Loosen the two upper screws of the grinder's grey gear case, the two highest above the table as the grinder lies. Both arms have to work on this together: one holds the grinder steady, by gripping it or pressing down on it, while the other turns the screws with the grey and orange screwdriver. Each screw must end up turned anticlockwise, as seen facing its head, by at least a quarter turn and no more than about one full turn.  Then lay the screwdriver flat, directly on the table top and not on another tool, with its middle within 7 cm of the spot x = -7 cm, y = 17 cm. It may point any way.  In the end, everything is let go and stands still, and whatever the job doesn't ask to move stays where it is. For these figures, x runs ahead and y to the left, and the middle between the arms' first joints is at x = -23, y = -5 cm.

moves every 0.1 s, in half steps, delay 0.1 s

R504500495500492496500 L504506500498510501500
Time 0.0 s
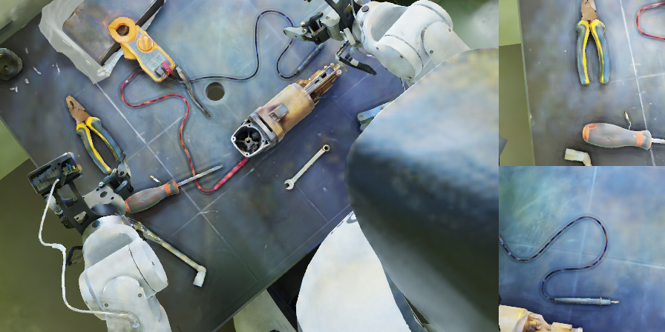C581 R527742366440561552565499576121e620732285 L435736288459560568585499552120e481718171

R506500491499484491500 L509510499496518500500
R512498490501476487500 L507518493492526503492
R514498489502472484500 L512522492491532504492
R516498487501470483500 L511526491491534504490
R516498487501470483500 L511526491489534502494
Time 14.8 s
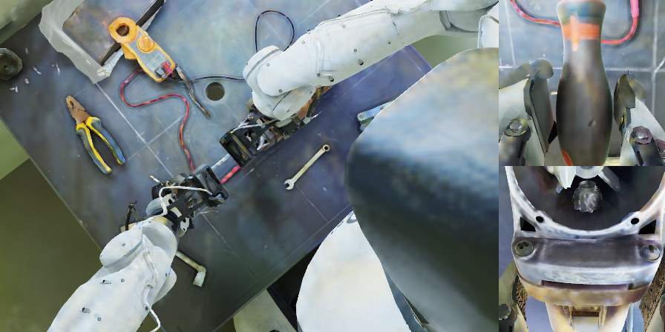C581 R515780321500600499434500575082e583684343 L473768285518580557555540427040e438662196

L513502508511504510490
L513504506511504510490
L510504505509502506490
L507504500
hold
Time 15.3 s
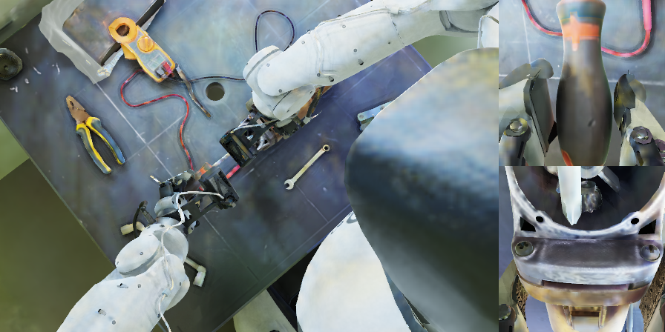C581 R515780321500600499434500575082e583684343 L475768287514576564551550430040e438664198

hold
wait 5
L500500500507502507490
L500500500515504512490
L505504492520504516490
L503504491525502520490
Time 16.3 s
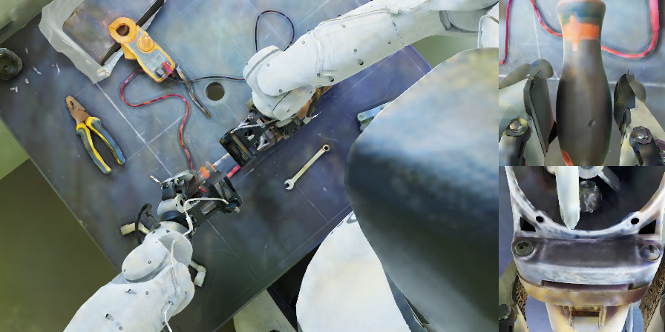C581 R515780321500600499434500575082e583684343 L475767288510571570545559433040e438666198

L507506488526502521490
L510508489526504521490
L510508489526504521490
L505508490526502521490
L508508490526502521490
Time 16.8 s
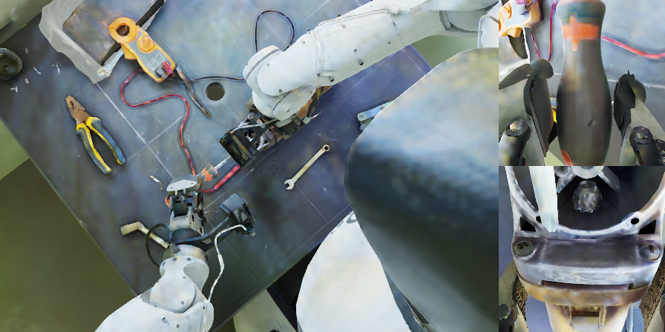C581 R515780321500600499434500575082e583684343 L476767287499551586529582451040e439673198

L509510492524502522490
L510510493524502522490e520558490
L508508495526502521490e523562480
L504508495526500521490
L505508497527502523490
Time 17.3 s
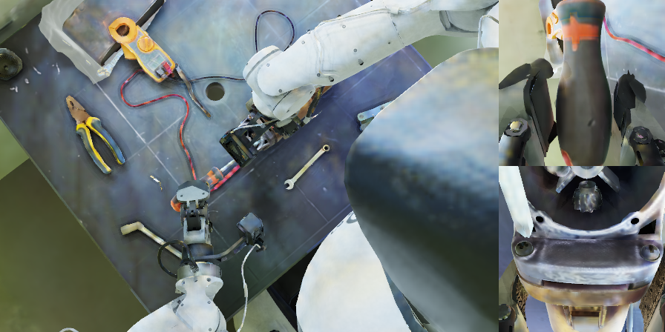C581 R515780321500600499434500575082e583684343 L479767286493527596509596473040e443686199

L508506497525502520490
L505508497521500517490e527548483
L502504499511500510490e517528482
L494506499
L494500502
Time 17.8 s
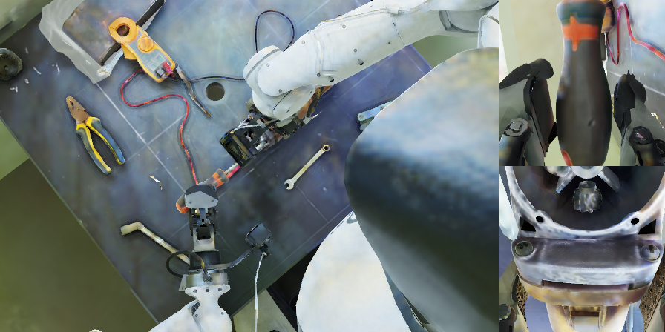C581 R515780321500600499434500575082e583684343 L481767285493510599495599490040e449696197

L495500503
L497500502
L496500500
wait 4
L501504502500502500490
L505508504499504498490
L505506504
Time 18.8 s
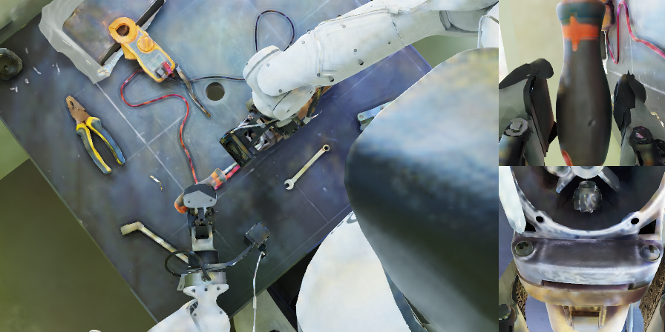C581 R515780321500600499434500575082e583684343 L480768286493510599495599490039e449696197

L505500504
L502498503e506508487
L503498505e506508484
hold
L503500501
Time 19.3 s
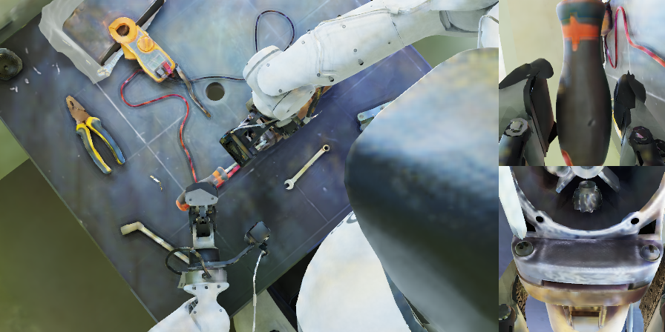C581 R515780321500600499434500575082e583684343 L481768287494510599495599490039e449697195

L503500501
L504500502
L504500502e506508487
L504500502e507508486
L503500501
L504500502
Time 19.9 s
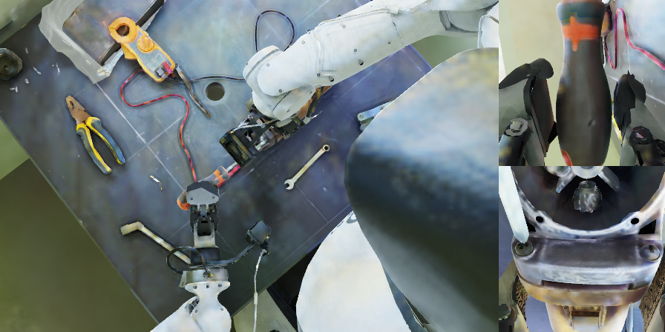C581 R515780321500600499434500575082e583684343 L481768287494510599495599489039e450698194

L506500501
L506498501
L507498503
L507500503e507508486
L500500500
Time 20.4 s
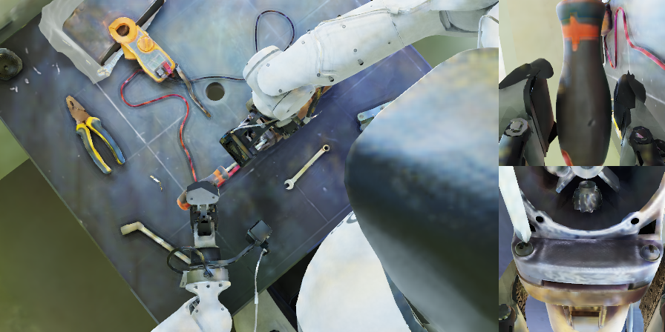C581 R515780321500600499434500575082e583684343 L481769287493510599495599489039e450698194

L500500500
hold
hold
hold
L506498501
L510498501500498500490
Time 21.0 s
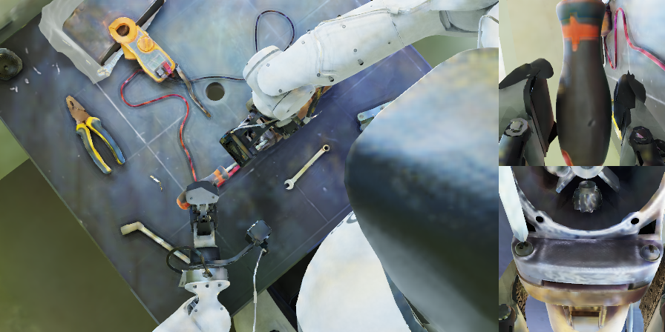C581 R515780321500600499434500575082e583684343 L481769287494510599495599489039e451699192

L508496502498498497490
L508494502494500494490
L508494505490500492490
L506494506488500489490
L506494506488502489490e492484484
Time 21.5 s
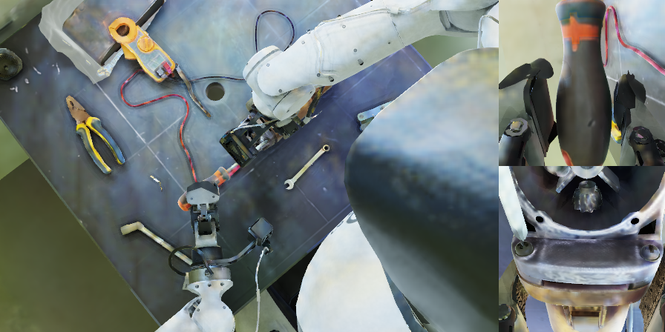C581 R515780321500600499434500575082e583684343 L481769287491517598500599483039e450697191

L506492506488502489490e492484481
L507494503487500487490
L508494502487500487490
L506490506488500489490
L506490506490500488490
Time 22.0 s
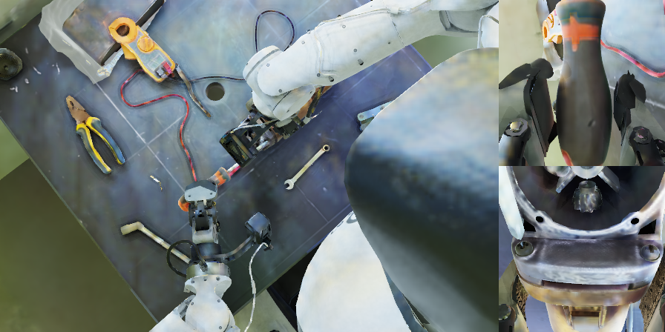C581 R515780321500600499434500575082e583684343 L482770286493531595511595470039e448693188

L504492507490502488490
L504490507488502489490
L504490507488500489490
L504490507488500489490
L505490508488500489490
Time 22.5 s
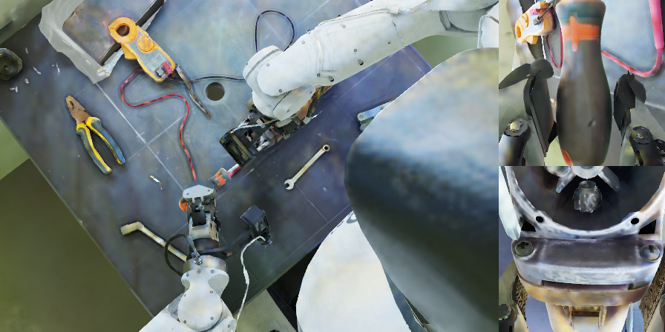C581 R515780321500600499434500575082e583684343 L482770286496544590522588458039e445688186

L504490509488500489490
L504490509490500488490
L504488509490502488490
L504488509490502488490
L504488509491500489490
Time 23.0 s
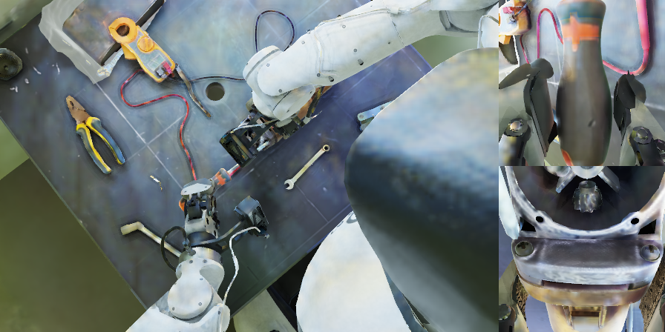C581 R515780321500600499434500575082e583684343 L482771286500556583532579447039e444684186

L504488509489500490490
L504488509488500489490
L504488509490500488490
L504488509490500488490
L504488509490500488490
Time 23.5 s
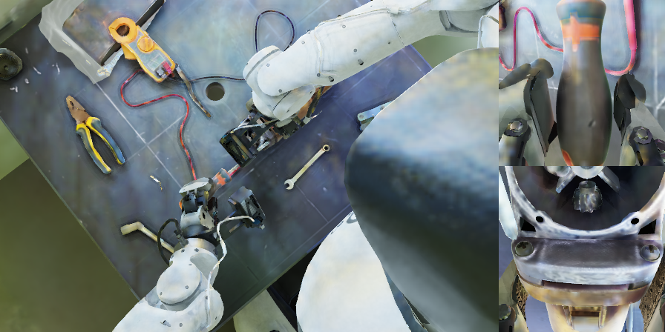C581 R515780321500600499434500575082e583684343 L482771285505566575541567438039e443681186

L504488509490500488490
L504488509490500488490
L502488511491500489490
L502488511491502489490
L502490511488500489490
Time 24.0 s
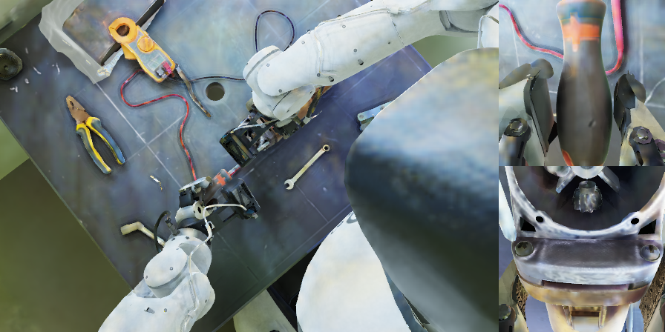C581 R515780321500600499434500575082e583684343 L483771285511574566548554431039e442679186

L502490511494500494490
L500490512e502506499
L502490511e502506496
L504494507
L506496506
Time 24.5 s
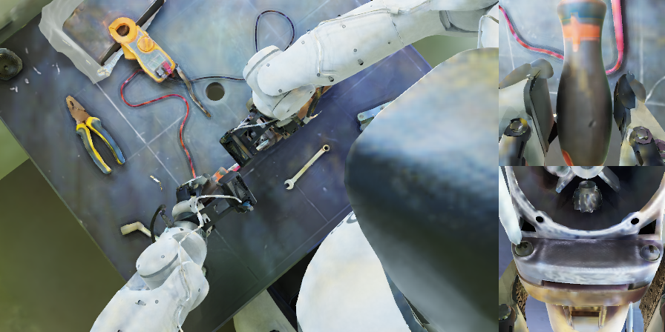C581 R515780321500600500434500575082e583684343 L482770286513576563550550429039e442679187

L506494506
L506494506
L506494506
L505494504500502496490
L507494503496502493490
L507494503491500489490
L505494504488500489490
L503494508488500489490
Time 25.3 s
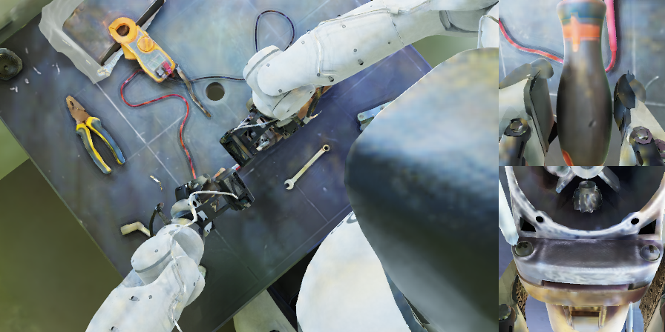C581 R515780321500600500434500575082e583684343 L483771285517579559554543427039e442679187

L503494508488500489490
L504494507488500489490
L504494507488500489490
L503494508488500489490
L503494508487500487490
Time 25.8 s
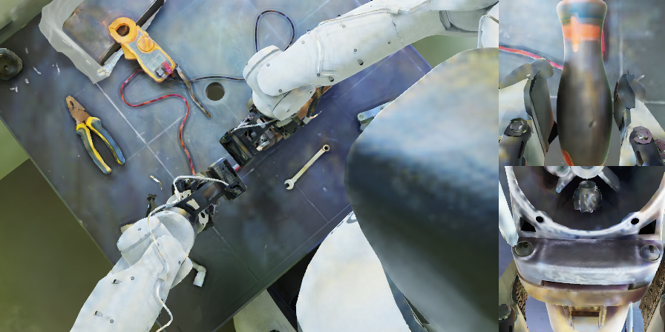C581 R515780321500600500434500575082e583684343 L483771285525584548558527423039e441678190

L504494507487500487490
L504494507488500489490
L504494507488500489490
L504494507488500489490
L504494507487500487490
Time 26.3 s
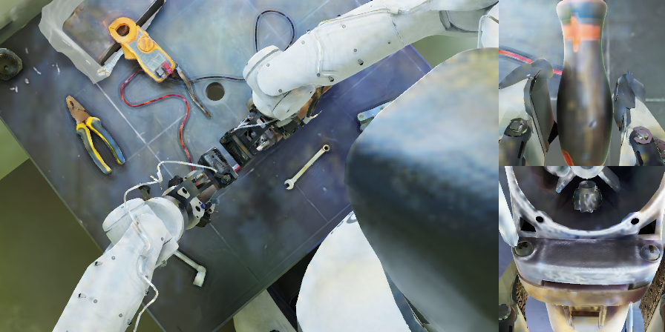C581 R515780321500600500434500575082e583684343 L483771284534586538561510422039e440678195

L504494507487500487490
L503494508488500489490
L504494507490498488490
L504494507489498486490
L503492508487500487490
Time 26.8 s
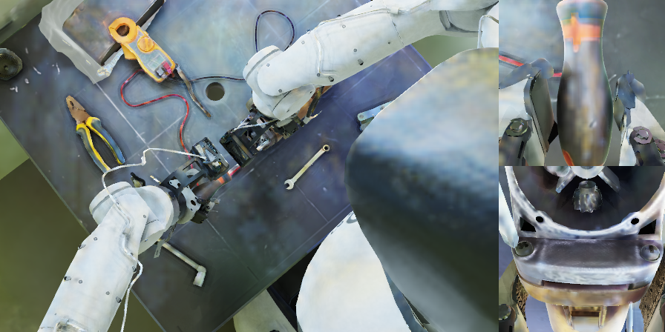C581 R515780321500600500434500575082e583684343 L484771284543586527563493423039e440678200

L503492508488500489490
L503492508488500489490e502506522
L503492508487498487490
L504494507487498487490
L503496505487498487490
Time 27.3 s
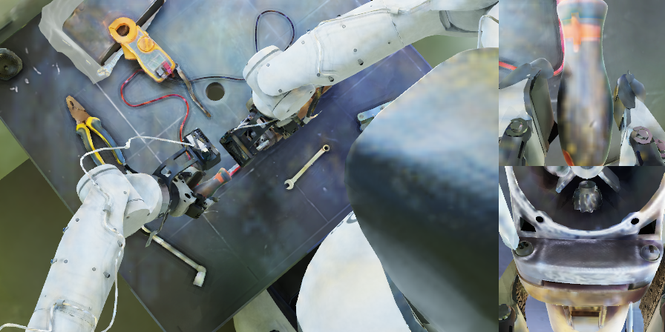C581 R515780321500600500434500575082e583684343 L484771284551584516562476425039e441679205

L503494508487498487490
L503494508487498487490
L503494508488498489490
L503494508488498489490
L503494508487498487490
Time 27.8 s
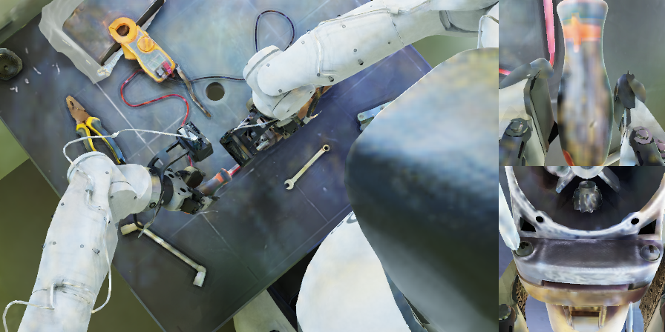C581 R515780321500600500434500575082e583684343 L484771283560580506560460431039e442680211

L503496508495500492490
L501496509
L503494508
L503494508
L504494507
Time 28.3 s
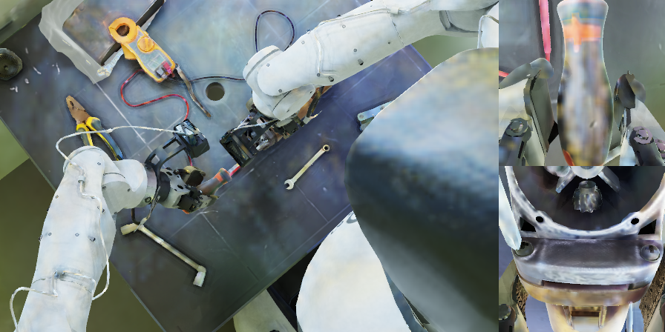C581 R515780321500600500434500575082e583684343 L484771283563577503558455433039e443680214

L504494507
L504494507
L504494507
L498496504500500500490
L492498498497500502490
L487498499505502508490
L483498499514502515490
L488494503524502518490
L493496504527504520490
L497496502529504522490
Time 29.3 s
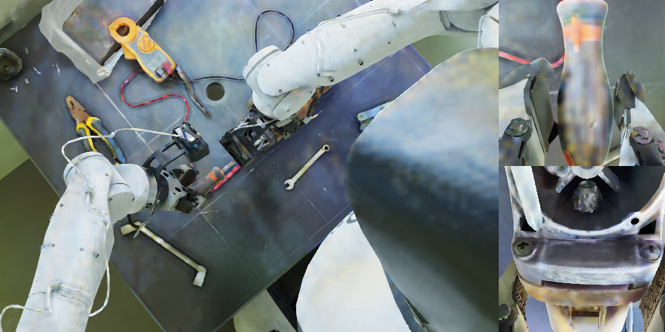C581 R515780321500600500434500575082e583684343 L480771284553584511562471427039e441679209

L495498503529504522490
L497498502529504522490
L497498502529504522490
L498498501529504522490
L498498501527504520490
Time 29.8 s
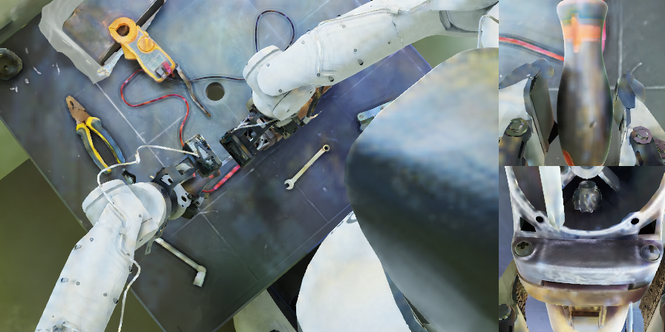C581 R515780321500600500434500575082e583684343 L478770287535588534562506422039e440678197

L498500501527504520490
L497502499529502522490
L499504498526502521490
L501504497526504521490
L497504499527504523490
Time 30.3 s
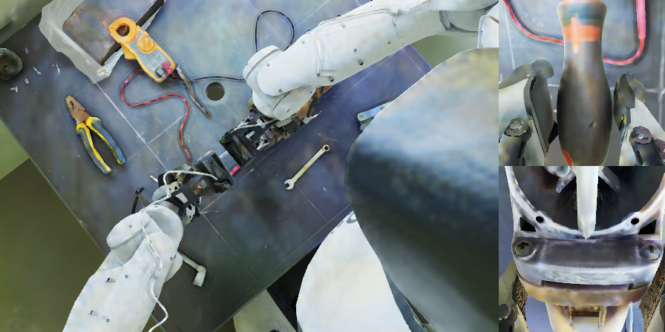C581 R515780321500600500434500575082e583684343 L476769290518581556555540426039e441678189

L498506497526504521490
L499506498526504521490
L499506498526502521490
L499508498526502521490
L499508498526502521490
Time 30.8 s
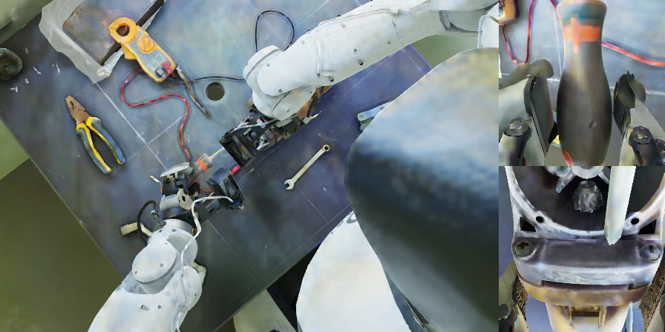C581 R515780321500600500434500575082e583684343 L474768292504565576540569440039e443681186

L497510499527502523490e513530491
L497510499525504524490e515534493
L494512499524502522490
L492508503526502521490
L494510502527502523490
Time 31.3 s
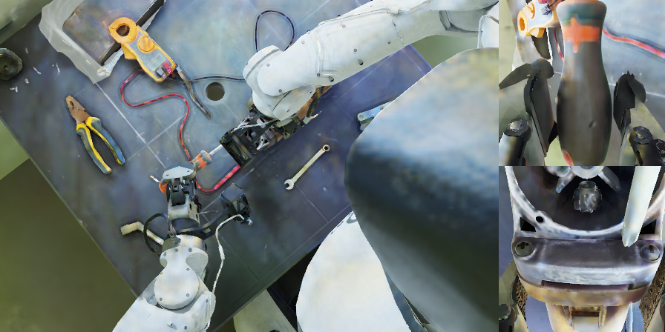C581 R515780321500600500434500575082e583684343 L473767294495542591521589460039e446689185

L496510500527502523490
L497512502527502523490
L495512503525502524490
L496512500522502519490
L496510500518502517490
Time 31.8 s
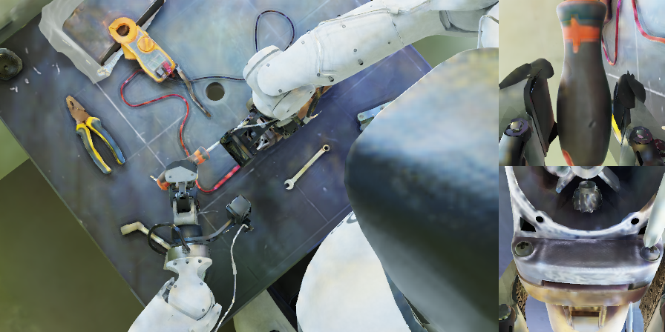C581 R515780321500600500434500575082e583684343 L472767296491515598500599485039e450697189

L496508500509500511490
L494506499e510510493
L496502498e506506491
L495504496
L498504497
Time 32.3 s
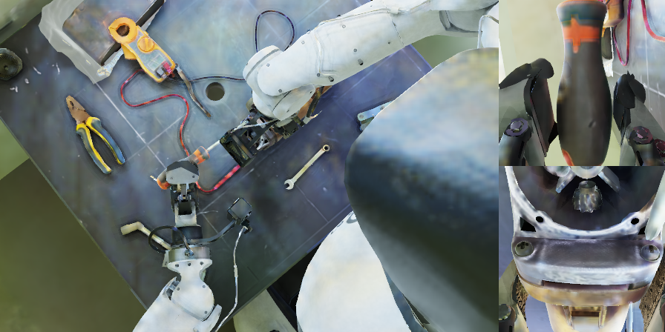C581 R515780321500600500434500575082e583684343 L472768297491508599495600492039e453701190

hold
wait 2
L501502502
L503502508502498499490
L503500508
L504498507
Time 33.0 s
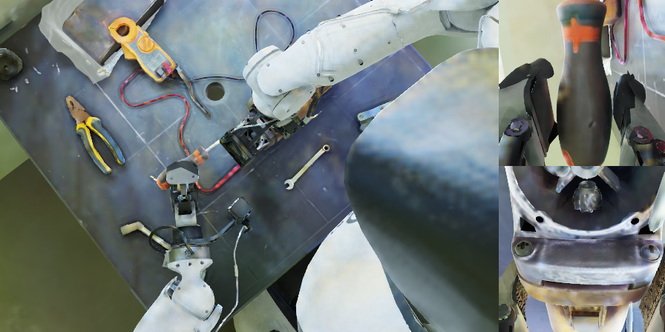C581 R515780321500600500434500575082e583684343 L472769297490508599495599491039e453702190

L502498503
L503498505
L502498503
L502498503e508508490
L502498503e508508487
